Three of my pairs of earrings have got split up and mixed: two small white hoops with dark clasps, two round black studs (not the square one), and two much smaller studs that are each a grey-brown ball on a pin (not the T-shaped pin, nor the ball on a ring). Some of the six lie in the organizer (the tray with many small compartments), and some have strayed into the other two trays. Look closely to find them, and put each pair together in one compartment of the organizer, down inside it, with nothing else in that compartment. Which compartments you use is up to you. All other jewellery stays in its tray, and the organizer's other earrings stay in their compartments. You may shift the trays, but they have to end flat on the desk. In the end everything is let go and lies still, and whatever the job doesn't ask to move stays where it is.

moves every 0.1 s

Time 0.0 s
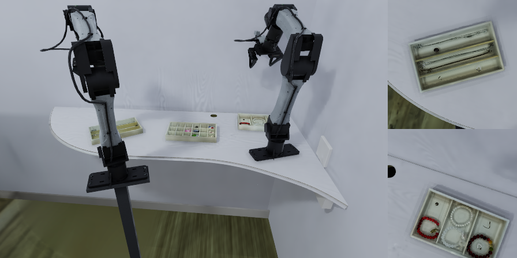C530 R572569510492590543597497526098 L406570470492591541597498523098

L498508502498499500460
L496516504497498499460
L490538510493496498460
L485556516489494497464
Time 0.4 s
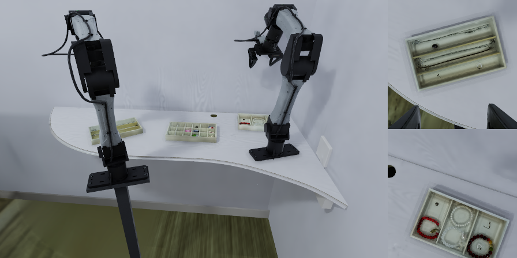C530 R572569510492590543597497526098 L405577471494593536597497524041

L481568522487492497473
L479570525487491498491
L478567525489490499500
L478565525490491499500
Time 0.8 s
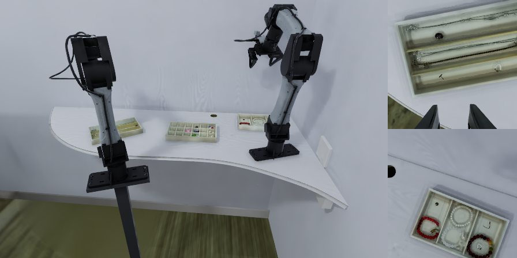C530 R572569510492590543597497526098 L400602477497598518595497532023

L479566525490491498500
L479568524489491497500
L482560520489490497500
L485552516489491497500
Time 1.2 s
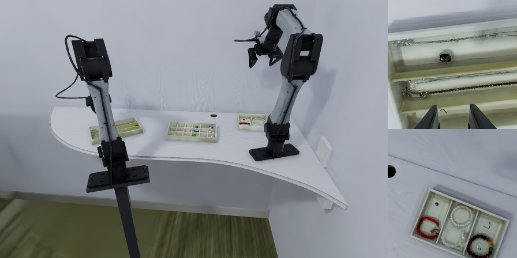C530 R572569510492590543597497526098 L395625483502600503592497539023

L488533511492492498500
L489517511496494500500
L492504507498495501500
L494499503499496501500
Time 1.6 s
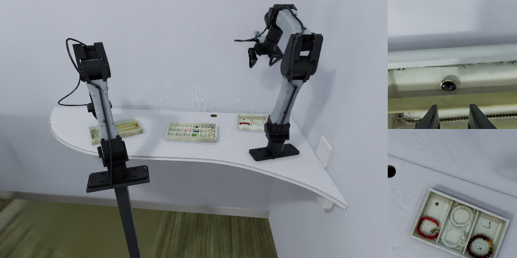C530 R572569510492590543597496526098 L393632487503600500590498543023

L495499500498497500500
L496500498
L497500498
L497501497
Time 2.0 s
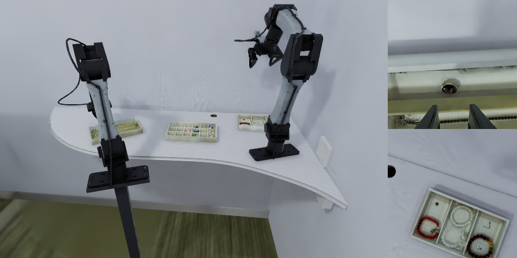C530 R572569510492590543597496526098 L392631487503600500590498544023

L498501496
L498501496
L499500497
hold
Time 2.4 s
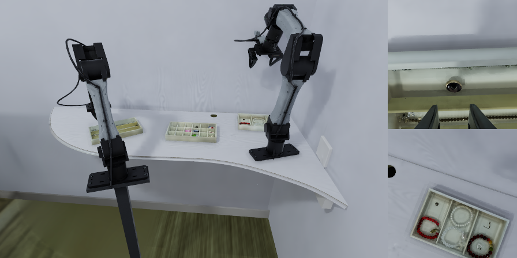C530 R572569510492590543597496526098 L391632486503600498589498546023

hold
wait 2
L502502501
L504504501501500501500
L504509501
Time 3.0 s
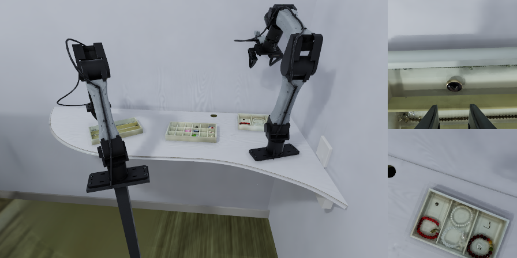C530 R572569510492590543597496526098 L391632486503600498589499546023

L504514501
L504517499
L503518500
L503520500
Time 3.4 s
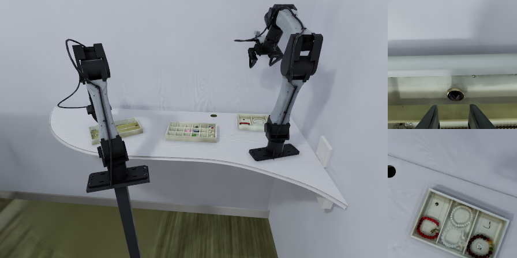C530 R572569510492590543597496526098 L391635486502600498588499547023

L503521500
L503518500
L503515500
L503510500
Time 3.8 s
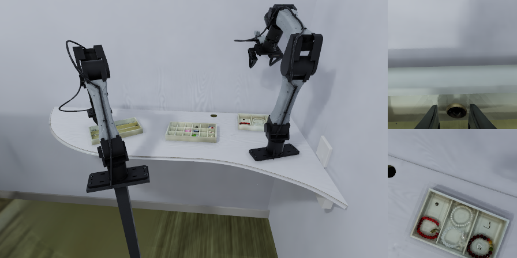C530 R572569510492590543597496526098 L391639487502600498588499547023

L504508499
L504506499
L504506498
L505506497
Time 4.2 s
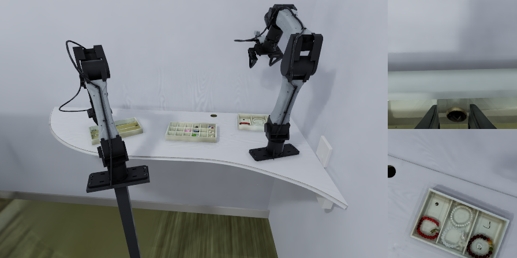C530 R572569510492590543597496526098 L391639487502600499588499547023

L505506497
L504505498
L503503500
L502501501
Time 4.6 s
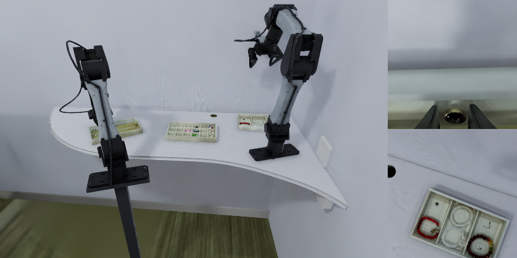C530 R572569510492590543597496526098 L392641486502600499589499546023

hold
hold
L500500499500500500485
L500500499500500500485
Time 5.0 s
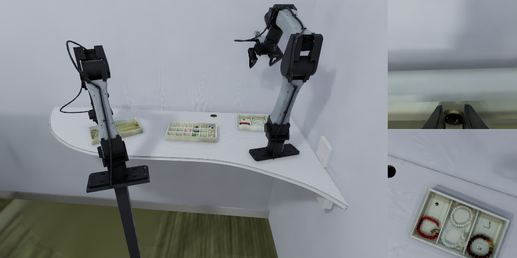C530 R572569510492590543597496526098 L392641486502600499589499546014

L501500499500500499492
hold
hold
hold
L501500499500500500505
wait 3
R499506500499496500460 L500488499
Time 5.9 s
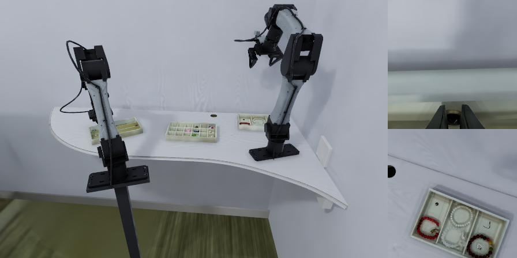C530 R572569510492590543597496526089 L392641486502600499589499546012

R498511500498491499460 L500476499
R494527501494478498460 L501466499
R490539502492466497460 L500457502
R487549503491458496470 L498457504
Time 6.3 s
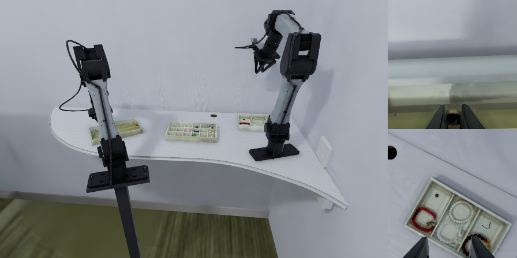C530 R572578509488593534590496544026 L392636485503600495589499546012

R484552503491453495489 L498459505503500501500
R484550503493451494500 L502464503503500501500
R485548503494451494500 L505466502503501501500
R486549502495451493500 L521463500505503502500
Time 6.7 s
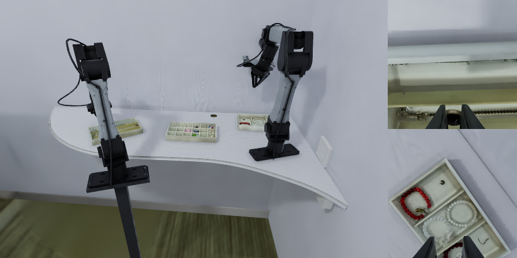C530 R571595510484597516563497578021 L393631485504600495589499546012

R484550501496450493500 L536457500507506503500
R485551500497449491500 L554456499509508504500
R488551500498450490500 L564461494509509504500
R490551502499451488500 L568469491508509503500
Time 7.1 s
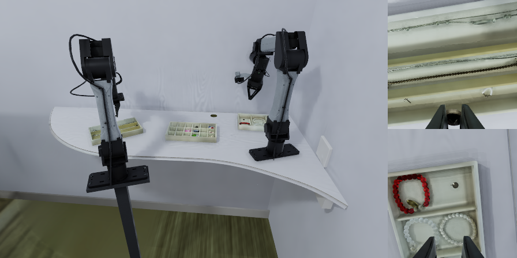C530 R569609508488599505523498597021 L412620485501600502594499534012

R500500500500500500500 L500500500500500500500
R500500500500500500500 L500500500500500500500
R500490503501505502500 L489502502
R500490501500503502500 L503493502503502501500
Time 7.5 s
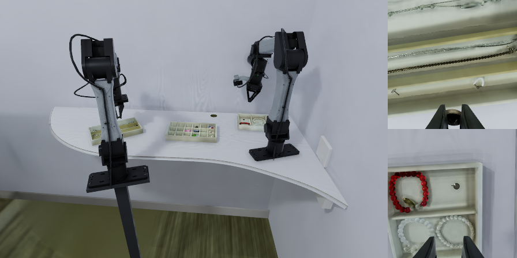C530 R569611508490599505517497598021 L414622483501600499594500534012

R500490501 L506490504504503501500
R499491501 L501490503504501501500
R499491501 L499489504504501501500
R499492501 L500489504504501501500
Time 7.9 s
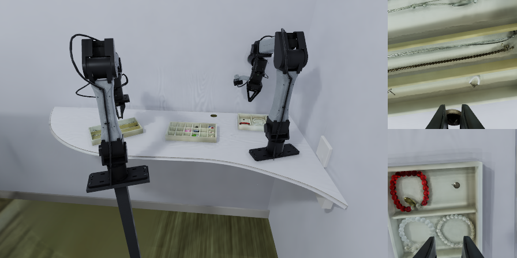C530 R569611508490599505518497598021 L415622483501600499594500533012

R499492501 L500490504504501501500
R499493502 L500491504503500501500
R498495502 L500494504
R498497502 L500497503
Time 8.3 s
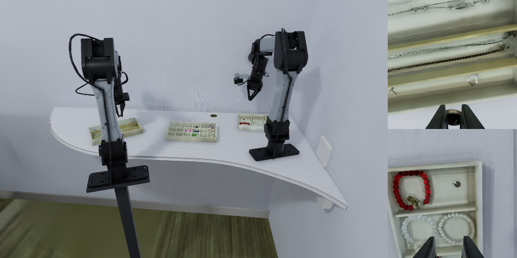C530 R569609508489599504519498598021 L415620483500600502594499533012

R498499502 L499498503
R499499502 L499499502
R500499502
R500499502
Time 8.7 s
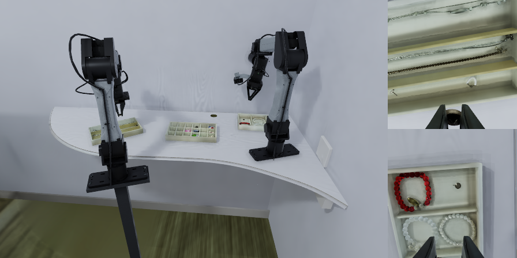C530 R568609508488599504519498598021 L415619484500600503594499533012

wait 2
R499502495501505500500 L509500498500502500500
R498505489501510501500 L517499497501503500500
R497514487501524502500 L542496494504506501500
R496524482498535503500 L561493490506508501500
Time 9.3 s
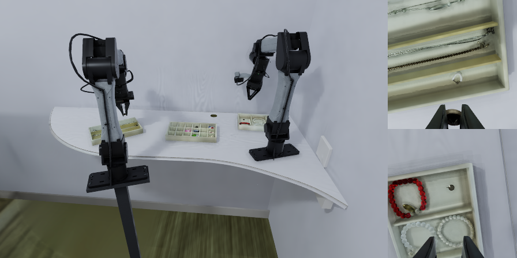C530 R568609507487599512532493594021 L424618484500600504597499526012

R496530487497544504500 L574491487507509501500
R495531494498549504500 L574491489508507502500
R495530500500551504500 L570494490508505502500
R496530503501552503500 L569496490508503503500
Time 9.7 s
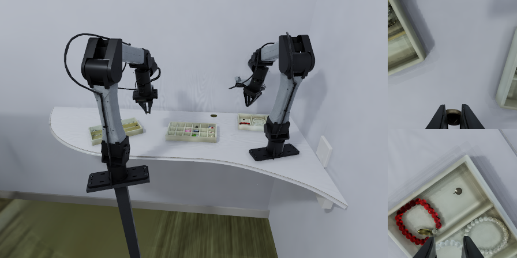C530 R565617506488598516571497570021 L452613480501599512600498509012

R499530508502553502500 L568496491509503502500
R500530511503554501500 L567494493510503502500
R502527512503554500500 L568491496511503501500
R503525512503553499500 L570489501511503501500
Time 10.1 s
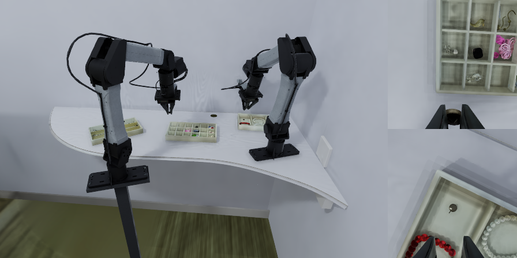C530 R562623511495597525596499527021 L477610474502598520600498496012

R505522511502543499500 L562494503510503501500
R507521508500534498500 L551498503510503501500
R508518502499522497500 L531501504508500502500
R507515497498513496500 L520500506507499501500
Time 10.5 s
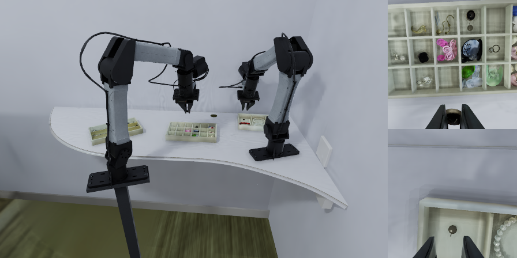C530 R562626517500596528600501496021 L495608472505596526599498488012

R505512494498506495500 L510501509505498501500
R504512492497503495500 L504503509504498501500
R504512491497501495500 L501504508503498502500
R504512491497500495500 L501504507503498502500
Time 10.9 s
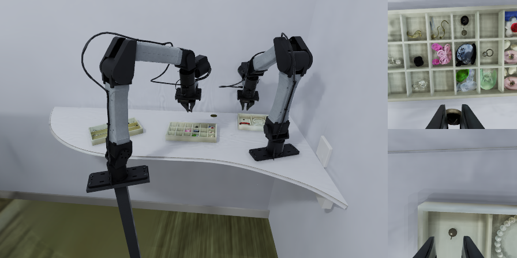C530 R562626517502596528600500492021 L496607473505596528599499488012

R504511492497500496500 L501504507502498501500
R504509493497500497500 L501504506502498501500
R502505497 L501504505
R501502498 L501502504
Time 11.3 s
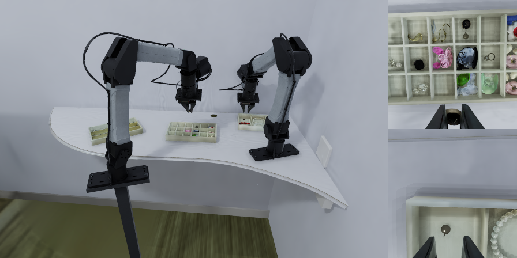C530 R563629515505596526600497491021 L496608474503595530599500490012

L500501502
hold
hold
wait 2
L503505502497500501500
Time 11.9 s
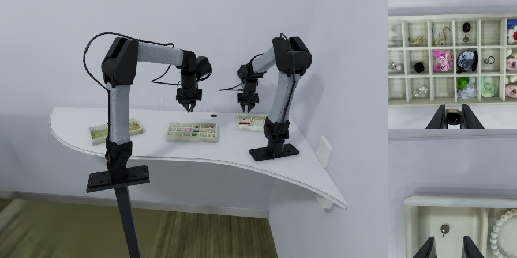C530 R563629515506596526600497491021 L496608475503595531600500490012

L507510505495500501500
L517523514488500501500
L523534519482500501500
L528541522477500501500
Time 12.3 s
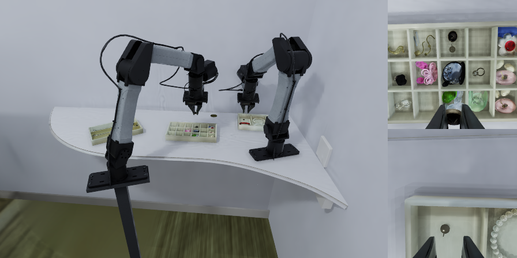C530 R563629515506596526600497491021 L504616481501598522600501491012

L526543520475501502500
L522536513474502501500
L517529506473502501500
L507519498477502502500
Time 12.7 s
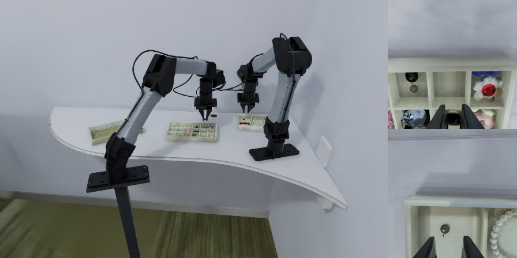C530 R563629515506596526600497491021 L515629492501600504600499492012

L499512492480502502500
L492506485484502503500
L491501484488502502500
L490500486491501502500
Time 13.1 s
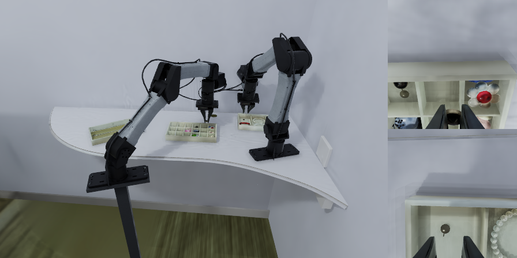C530 R563629515505596526600497491021 L515631491500600494600500492012

L491501489492501501500
L493501491493501501500
L493501493494501500500
L494501495495501500500
